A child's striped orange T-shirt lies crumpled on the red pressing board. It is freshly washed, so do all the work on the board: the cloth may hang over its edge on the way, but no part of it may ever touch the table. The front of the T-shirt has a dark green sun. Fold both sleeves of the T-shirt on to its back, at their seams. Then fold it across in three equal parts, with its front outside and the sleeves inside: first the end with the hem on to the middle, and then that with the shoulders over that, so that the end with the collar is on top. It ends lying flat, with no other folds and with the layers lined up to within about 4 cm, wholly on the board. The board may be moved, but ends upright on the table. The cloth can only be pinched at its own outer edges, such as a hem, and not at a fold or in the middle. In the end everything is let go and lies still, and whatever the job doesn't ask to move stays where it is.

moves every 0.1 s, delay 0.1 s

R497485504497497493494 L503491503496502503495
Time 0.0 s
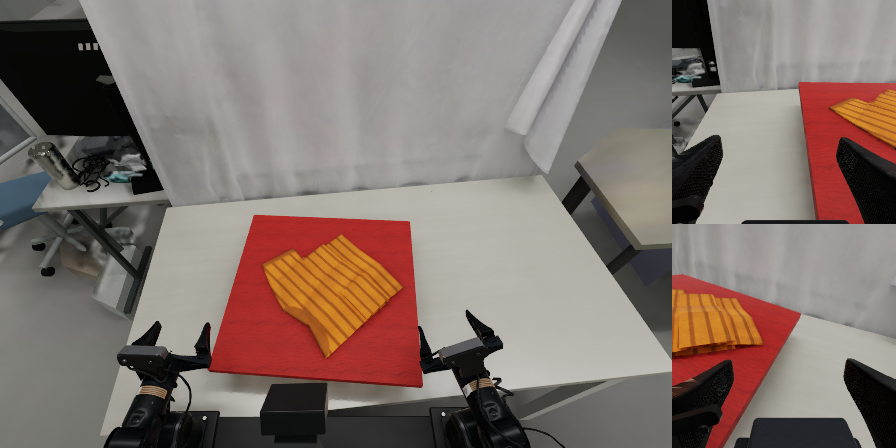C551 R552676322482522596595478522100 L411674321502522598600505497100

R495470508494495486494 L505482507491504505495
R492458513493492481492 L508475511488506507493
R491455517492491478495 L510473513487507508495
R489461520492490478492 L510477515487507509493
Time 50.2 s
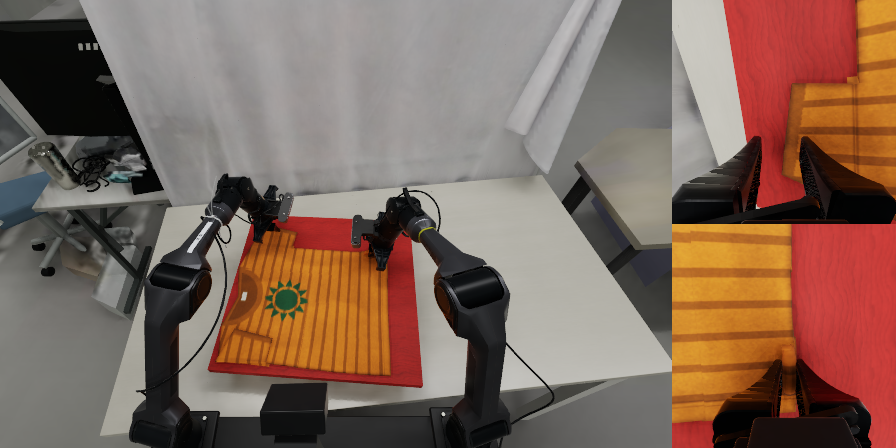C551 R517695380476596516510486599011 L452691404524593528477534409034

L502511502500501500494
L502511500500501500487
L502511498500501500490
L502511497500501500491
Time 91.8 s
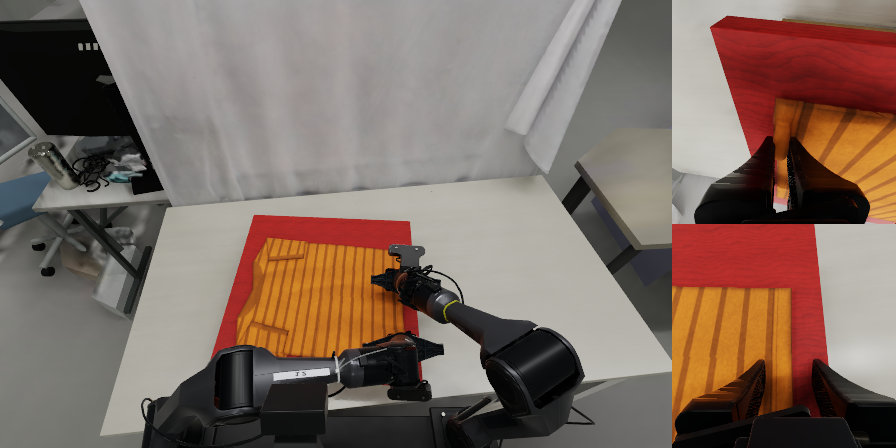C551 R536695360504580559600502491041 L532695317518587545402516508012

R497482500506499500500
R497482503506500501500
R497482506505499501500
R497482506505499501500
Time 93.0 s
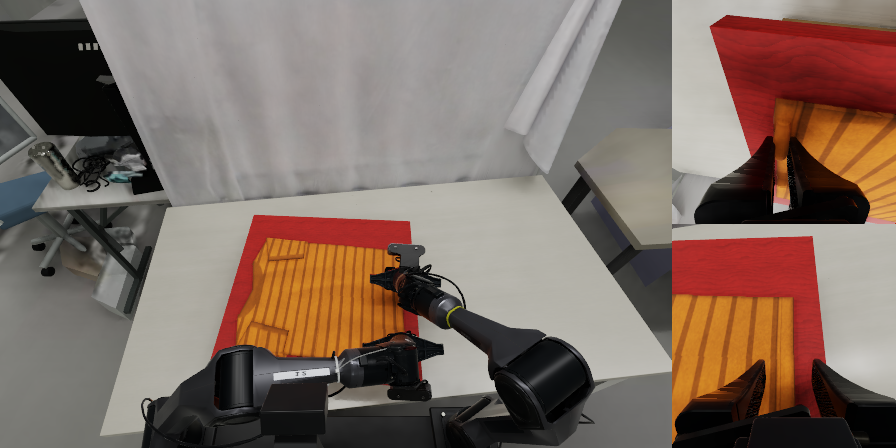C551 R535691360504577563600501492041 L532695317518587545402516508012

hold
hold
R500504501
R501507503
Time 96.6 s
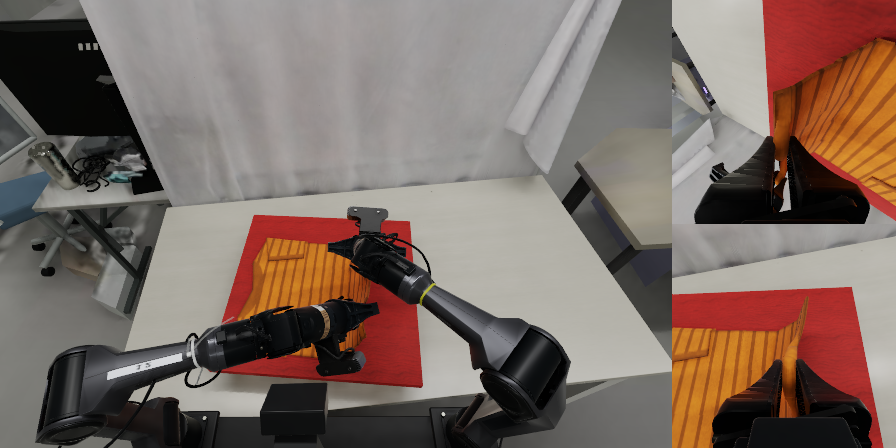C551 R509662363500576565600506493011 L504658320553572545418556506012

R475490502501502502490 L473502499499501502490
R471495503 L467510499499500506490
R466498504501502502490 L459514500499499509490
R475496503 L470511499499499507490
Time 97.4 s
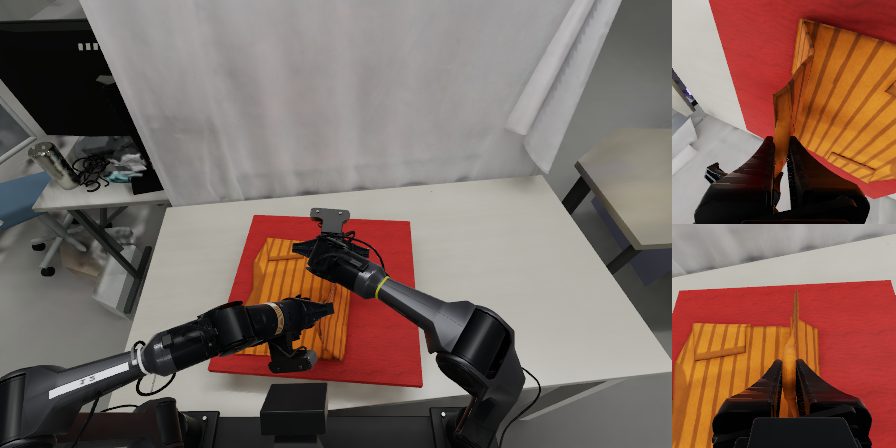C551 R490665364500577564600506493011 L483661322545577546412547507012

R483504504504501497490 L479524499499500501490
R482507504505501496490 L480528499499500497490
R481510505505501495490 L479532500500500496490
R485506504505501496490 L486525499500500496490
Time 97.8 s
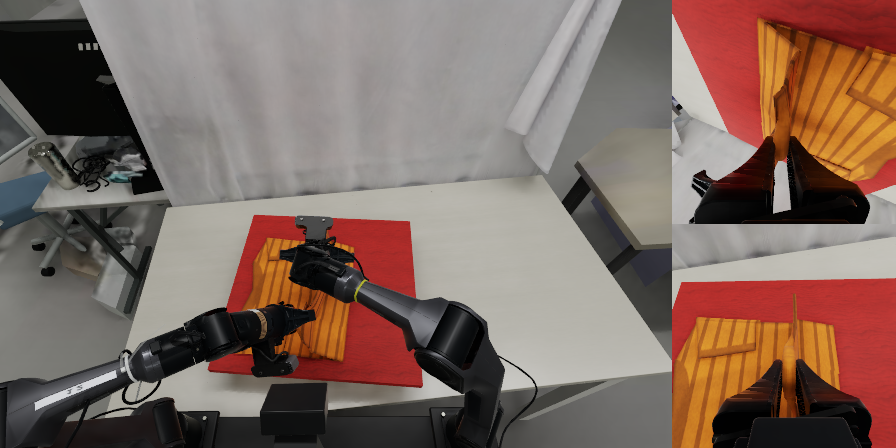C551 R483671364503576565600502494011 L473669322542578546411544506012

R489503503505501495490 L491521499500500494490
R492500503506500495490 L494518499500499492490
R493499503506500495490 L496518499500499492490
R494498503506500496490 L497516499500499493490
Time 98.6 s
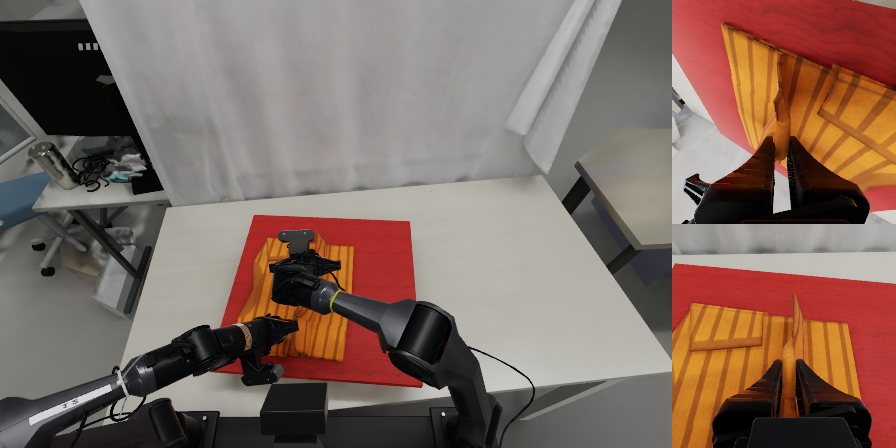C551 R478678365510571569599490496011 L467681322548573548415552506012

R497495503504501498490 L499509499499499495490
R498495502504501498490 L499509499499499496490
R499494502504501499525 L500506499499499497525
R500492502503501500525 L500504499499499497525
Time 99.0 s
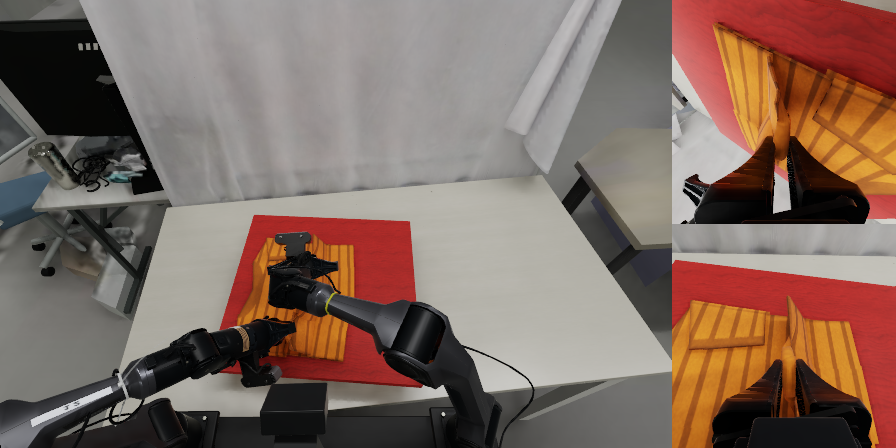C551 R477680365511570571599488497014 L467683322550572548416555505015

R500492502503501500517 L501503499499499498517
R500492502 L501503498
R500492502 L501502498
R500493502 L501502498
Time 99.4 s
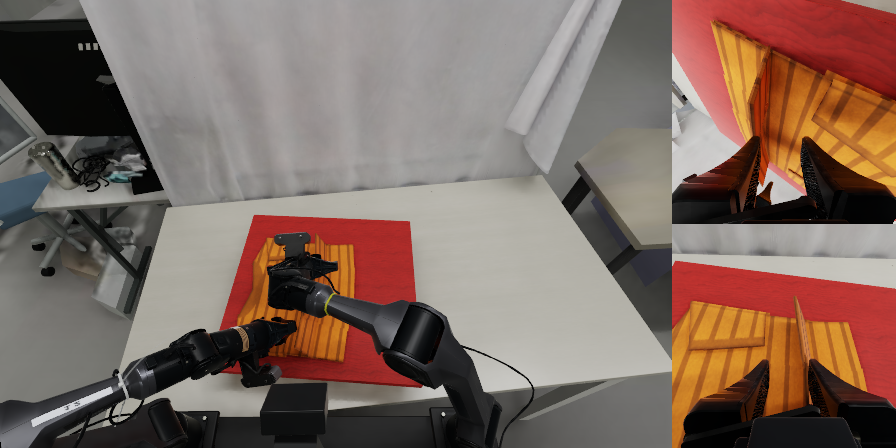C551 R477679365511569571599487496034 L466683323550572548417556504035

R500494501 L501502499
R499496501
R499497500
R500498500
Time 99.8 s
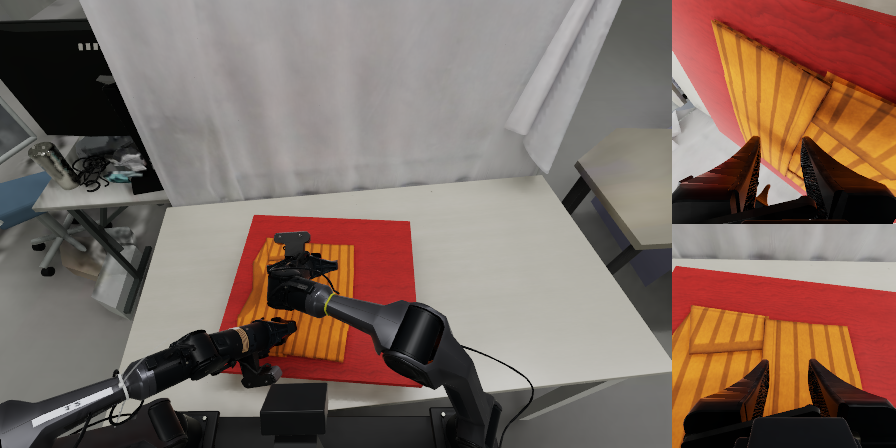C551 R477678365512568572599487496034 L467684323551571549418556504035

hold
hold
hold
hold
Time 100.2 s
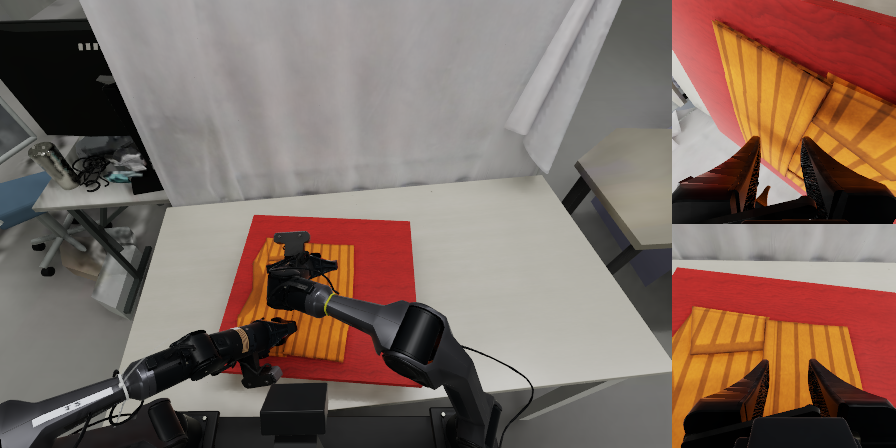C551 R477678365512568572599487496034 L467684322551571548418557504035

hold
R499485494503500506500 L495486496
R498471488506500512500 L491472492
R511471484504499512500 L489475499501499504500
R524478483501497509500 L489485507500498507500
R528488485499496505500 L490494511500498508500
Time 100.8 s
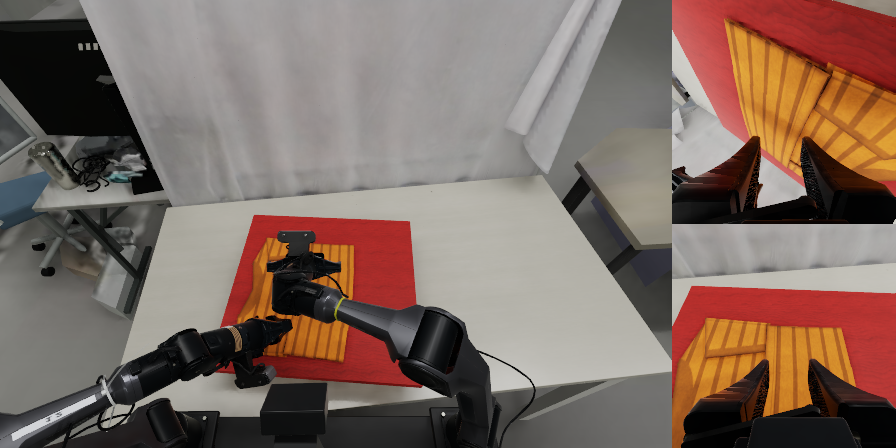C551 R479670361506566575600497495034 L465678321550572549417555504035

R533495487497497502500 L490500515501498510500
R536498488496497501500 L489504518501498512500
R539500487495496500500 L489506520501497512500
R540501487495495500500 L488506521500496512500
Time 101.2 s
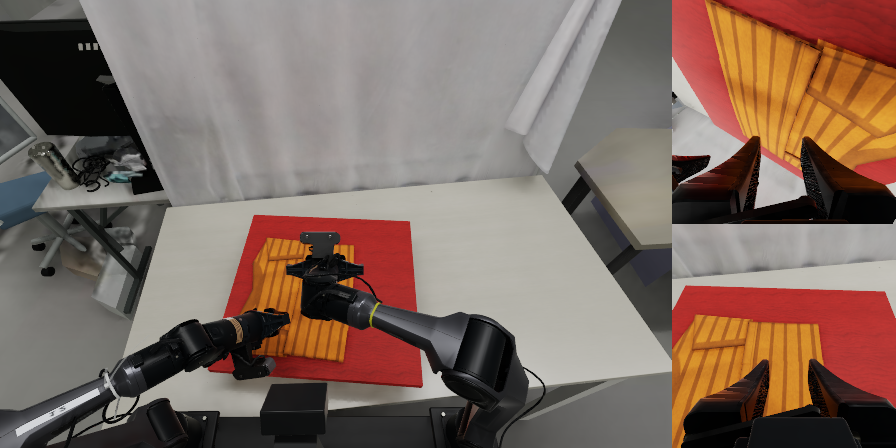C551 R491667357503567574600499497034 L462678326542575551412547503035

R539502486495495500500 L487506521500496512500
R538502486495495500500 L486505521500496512500
R538503485495495500500 L485506522500496512500
R539503485495495500500 L485506522501495512500
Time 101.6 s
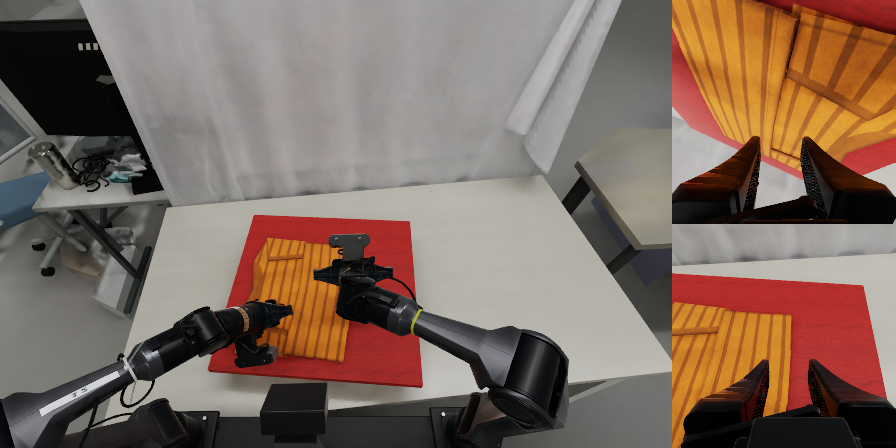C551 R505666353500571571600498501034 L459680332531580552407536501035

R538504485495495501500 L485505522501495512500
R538505486495495501500 L484505522500495512500
R538506485495495501500 L482504522500495512500
R537506485495495500500 L482505522500496512500
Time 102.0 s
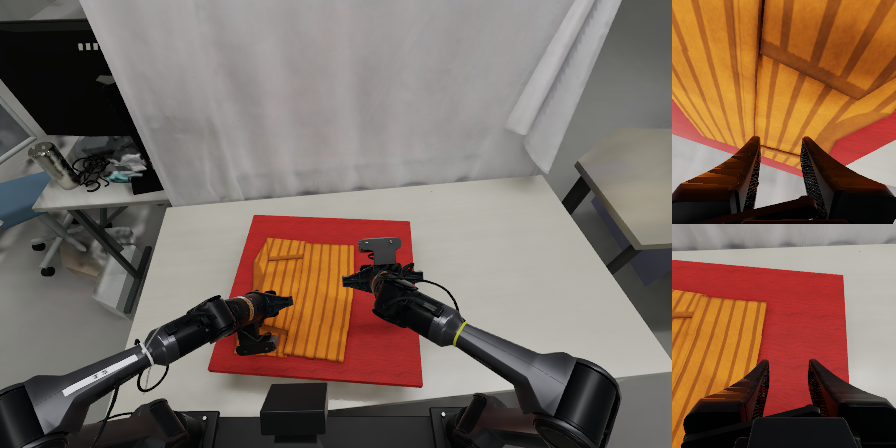C551 R519666348498574567600499504034 L455683339519582554403524497035

R536507485495495500500 L481504522500496512505
R536507486496495500500 L481504522500495512505
R536507486496495501500 L480504521500495513500
R536508486496494501500 L480504521500495513500
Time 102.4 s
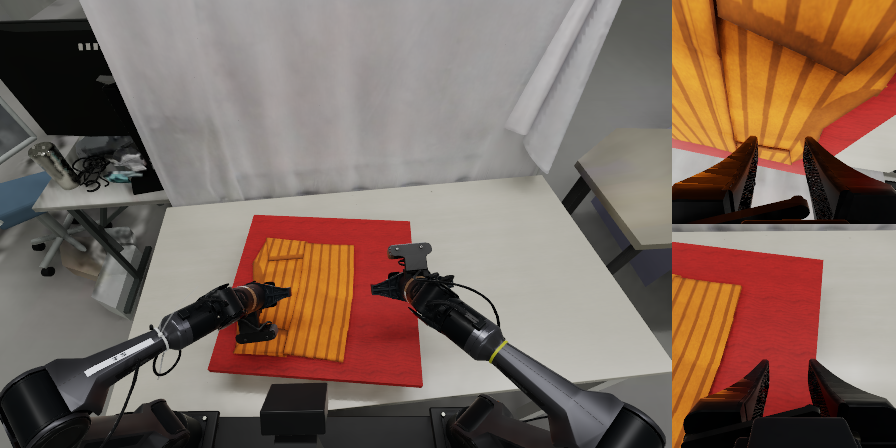C551 R534668343497578563600498507034 L450685345507584554401513494040

R535508486496494501500 L479503521500495512500
R531508487497494501500 L479502520500495511500
R519505492499495501500 L484501515500496509500
R515504494499496501505 L485501512500497508500
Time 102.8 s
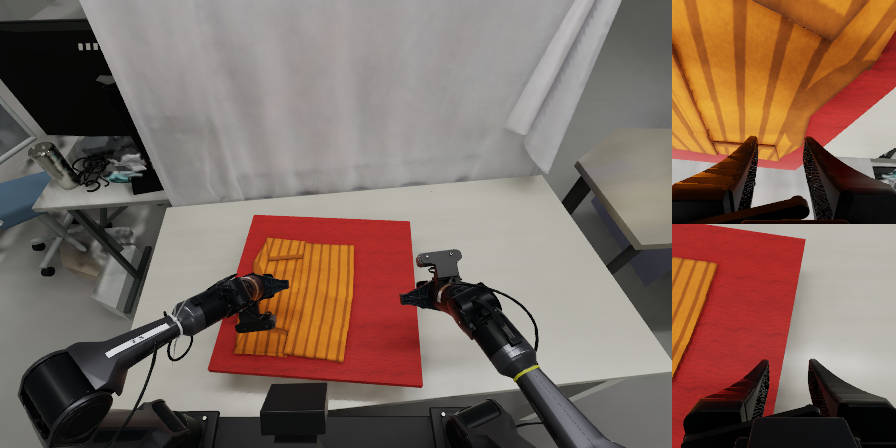C551 R547671338495581558599498512034 L446686351497584555400502491040

R515503495500497502505 L486501511500497507500
R515503495500497502500 L486500511500497507500
R512504495499497502500 L487499510500497506500
R509503496 L488499508500497505500
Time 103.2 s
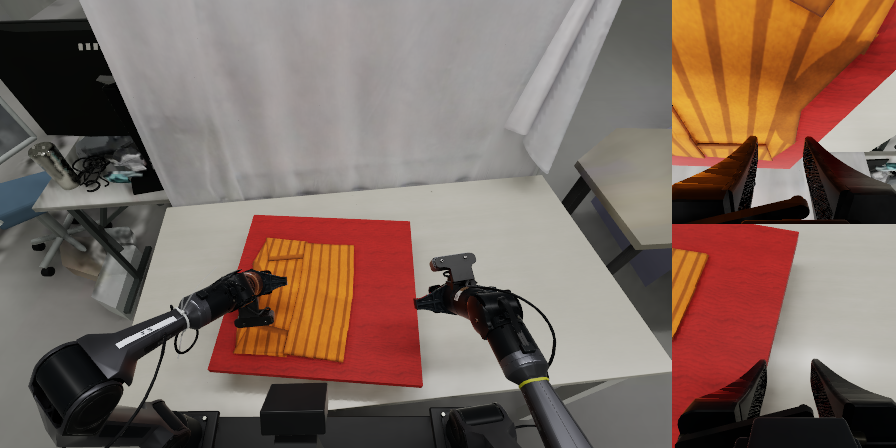C551 R553671337493582557599499514039 L443687354491583555401496490040

R507503496 L489499507500497505500
R506503497499499501500 L490499506500497505500
R506503497 L490498506500497505500
R506503497 L490498506500497504500
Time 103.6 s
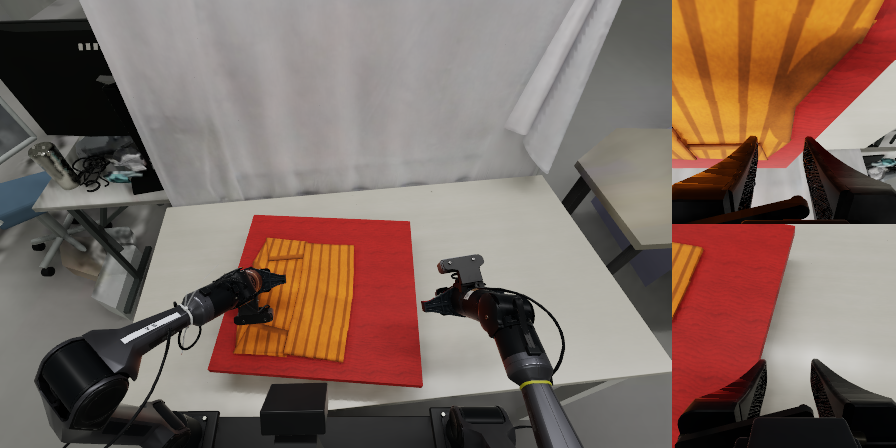C551 R556672335492583555599499516039 L442688356488582555401493489040

R506503497500499501500 L490498506500497504500
R502502498 L491498505500497503500
L492498503500498503500
L493498502500498503500
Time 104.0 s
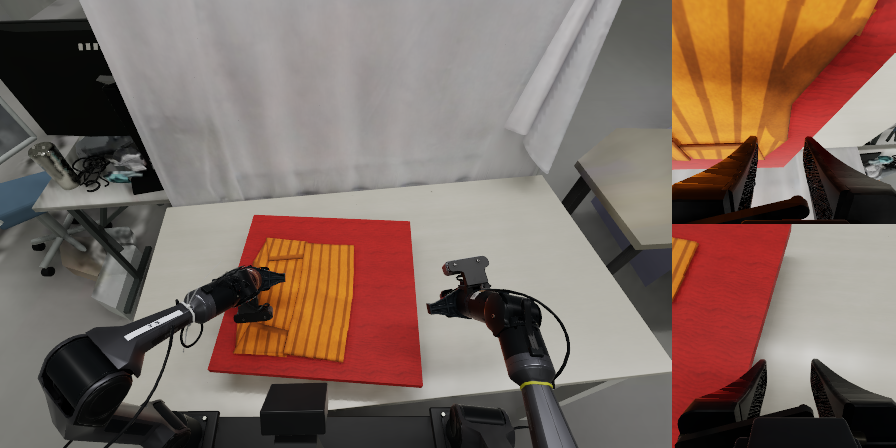C551 R558673335492583555599499516039 L441688357486582555401491488040

L493498502499498502500
L494498502499498502500
L495499501
L497500500
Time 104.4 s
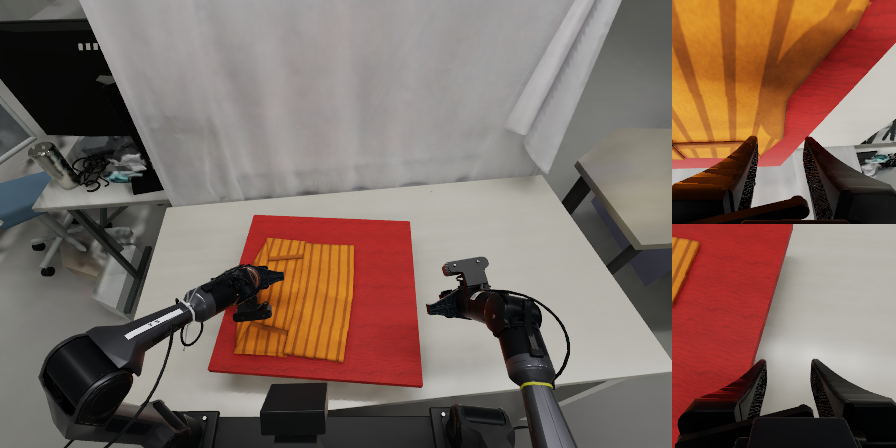C551 R558673335491583555599500517039 L440687358484582555401490486040

hold
hold
hold
hold
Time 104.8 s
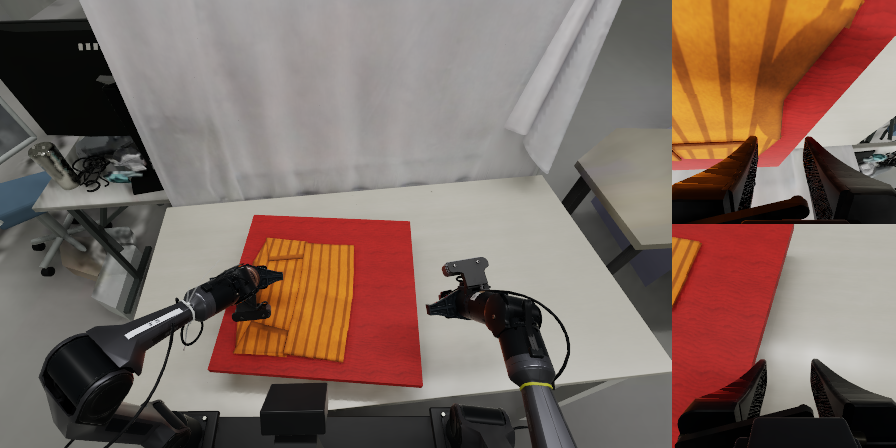C551 R557673334491583555599500517039 L439687358483582555402489486040

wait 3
L500505503
L500509505
L500511507
L501510507
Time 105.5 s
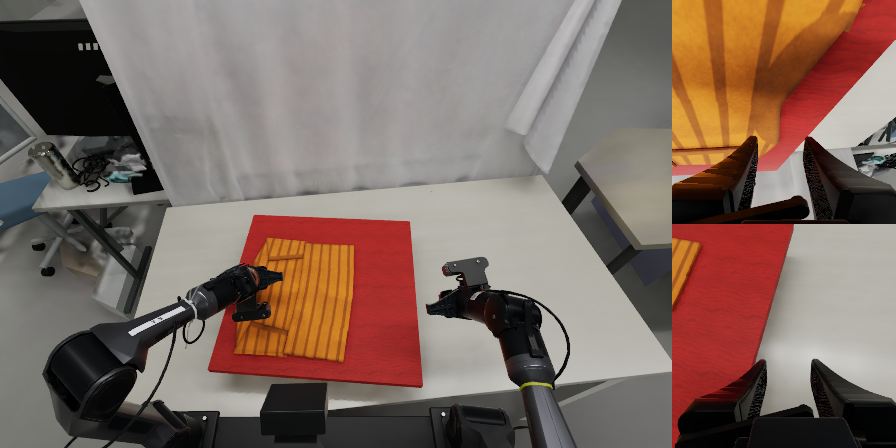C551 R557673335491583555599500517039 L438689358482583553402488485040

L502509505
L502509502
L501510501
L501509500501501500488
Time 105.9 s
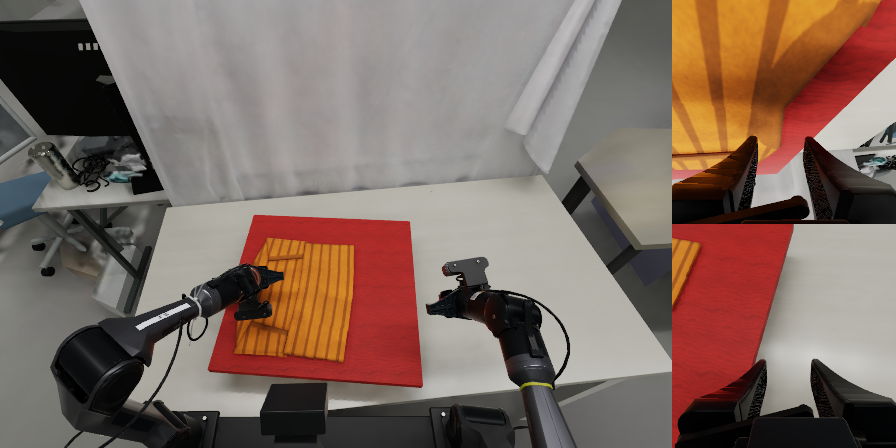C551 R557673335491583555599500517039 L438692360482582554402488485040

L501508499501501500488
L501506499501501500484
L502505499500501499489
L502504499500501499490
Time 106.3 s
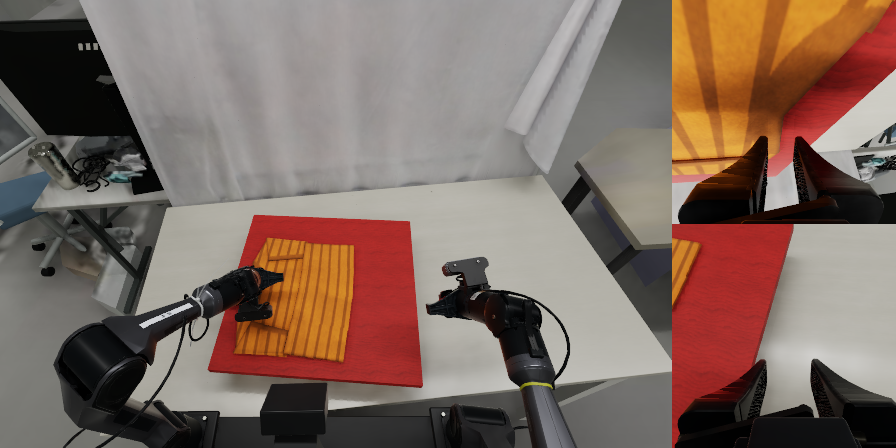C551 R557673335491583555599500517039 L438693360481582554402488484019

L502504499500502499495
L502504499500502499485
L502504498500501500486
L501503499500501500489
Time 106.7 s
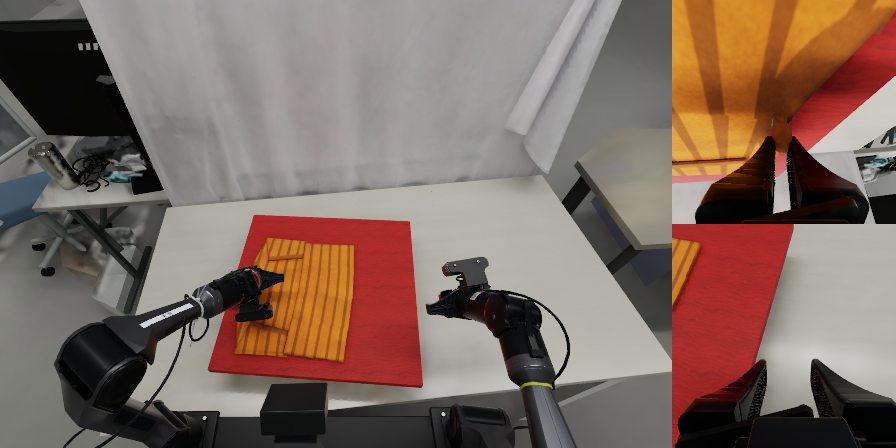C551 R557673335491583555599500517039 L438694360482582554402489485011

L500502499500500500489
L500501500500500500489
hold
hold
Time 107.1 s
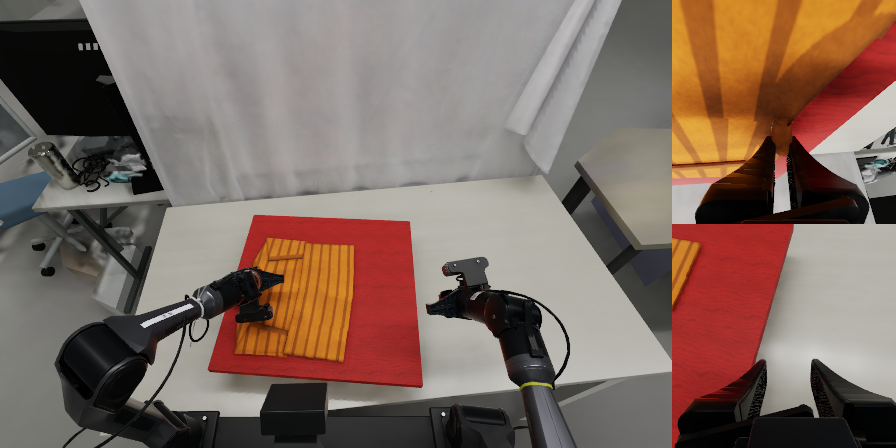C551 R557673335491583555599500517039 L438694360482582554402489485011

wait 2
L504486499504503501490
L508472498507506502490
L517454496511509502490
L523442495512510502490
L530436496511509502490
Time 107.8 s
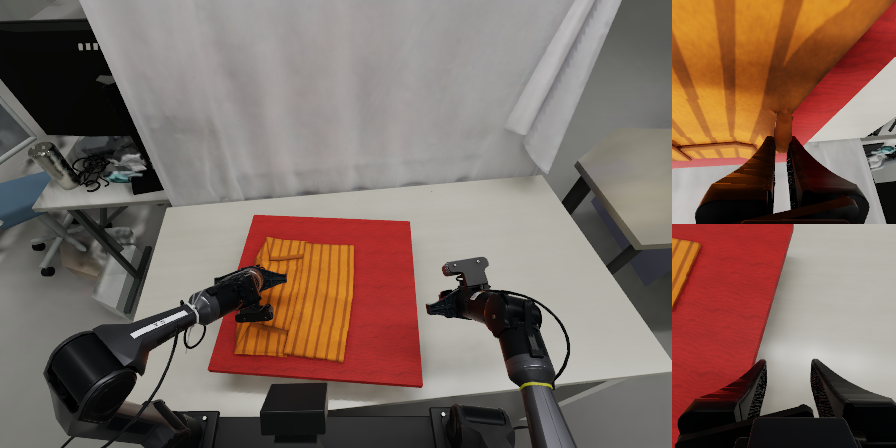C551 R557673335491583555599500517039 L442687359486578561401489491011

L534435496510508502490
L540441494508507501490
L544447492506507500490
L545462492504506499490
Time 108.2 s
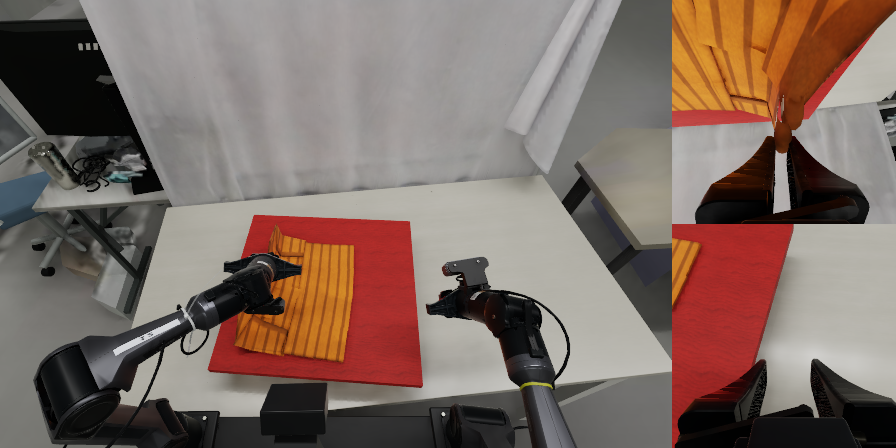C551 R557673335491583555599500517039 L455667358492570571401488501011

L544478492501505500490
L542488493500505500490
L541498493499505501490
L540505494499504502490
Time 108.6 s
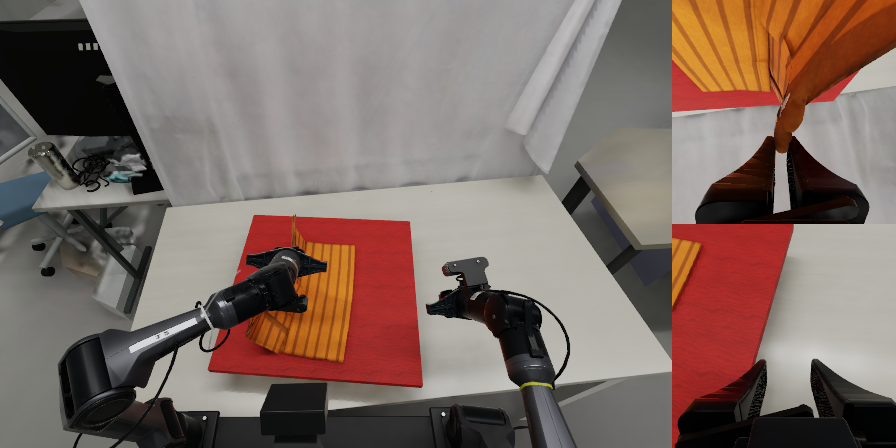C551 R557673335491583555599500517039 L471660357497568573401488507011

L540510494499504503490
L537516494499503505490
L534519495500503506490
L529518496501502506490
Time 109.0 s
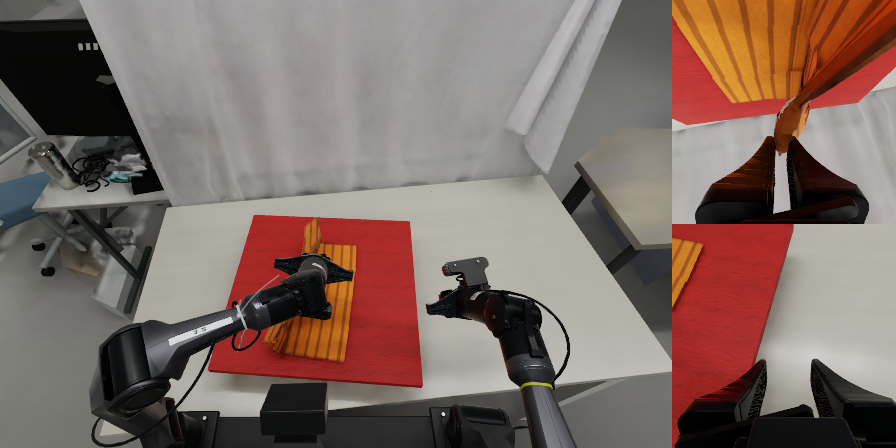C551 R557673335491583555599500517039 L484666355498570572402484514011

L521513498501501505490
L515510498502501505490
L510509499502501506490
L508508499503501506490
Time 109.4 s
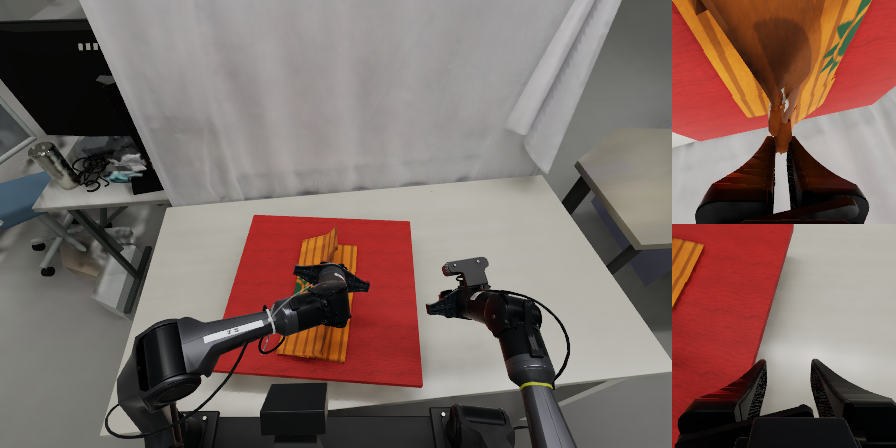C551 R557673335491583555599500517039 L491674354496569572404477517011

L507506499503500505490
L506503500502500504490
L505501500502500503490
L505500500502500503490
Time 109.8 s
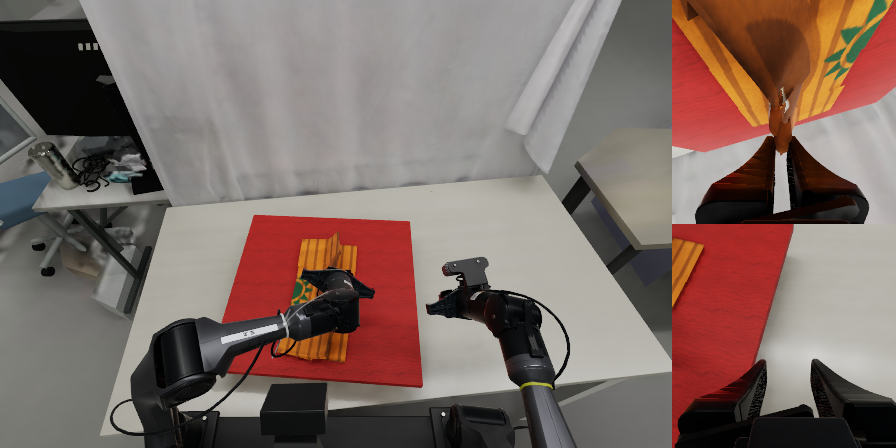C551 R557673335491583555599500517039 L494678354493568573406471518011

L505500499502500503490
L505500499502500503490
L503498499
L501496500
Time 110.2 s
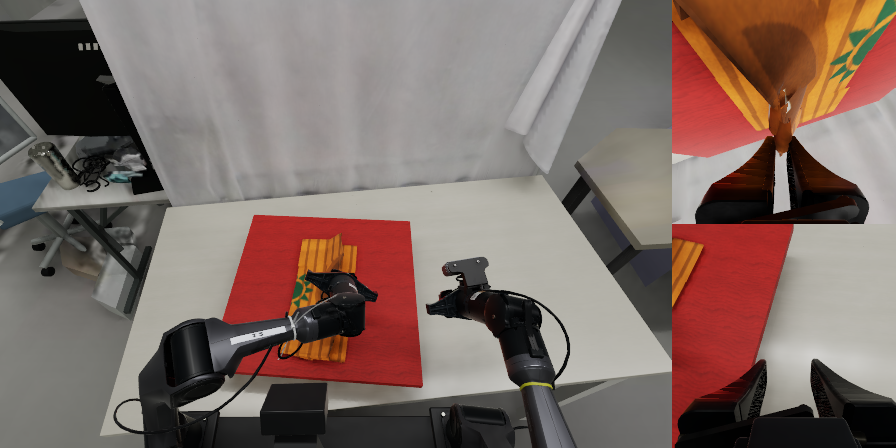C551 R557673335491583555599500517039 L495680354491567574407467519011

L500494500
L500493500
L500493500
L500493500
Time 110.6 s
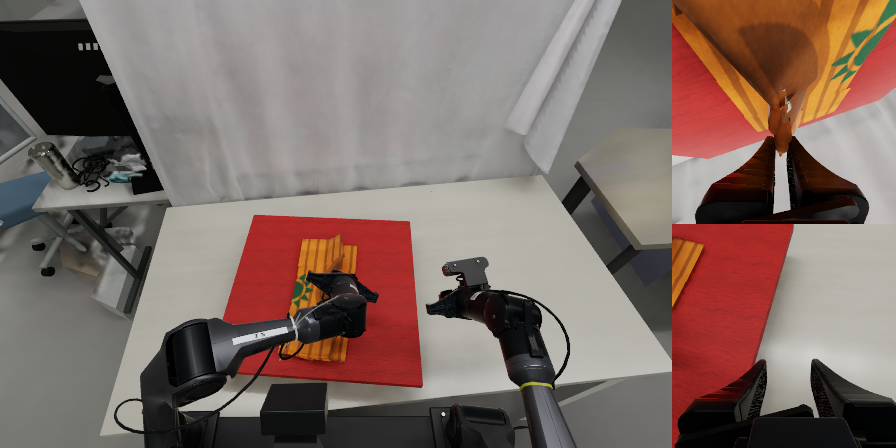C551 R557673335491583555599500517039 L496680354491567574407467519011

L500495500
L500497500
hold
hold
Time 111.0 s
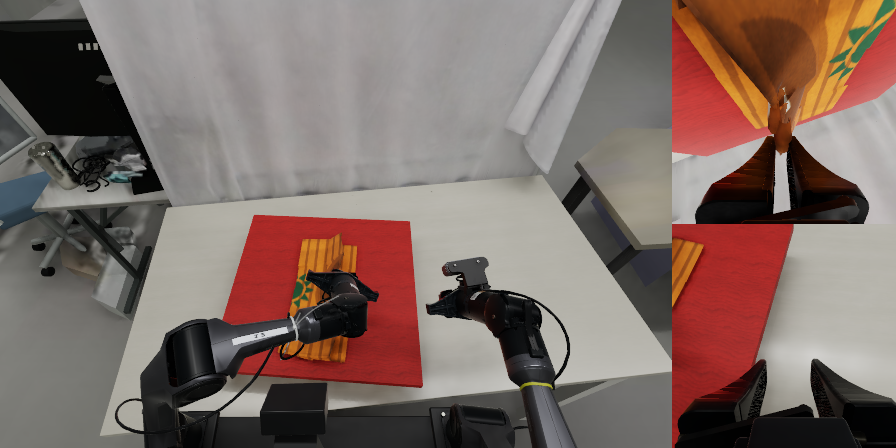C551 R557673335491583555599500517039 L496679354490566574407467517011

hold
hold
L500499500500500500525
L500499500500500500525
L500500500500500500518
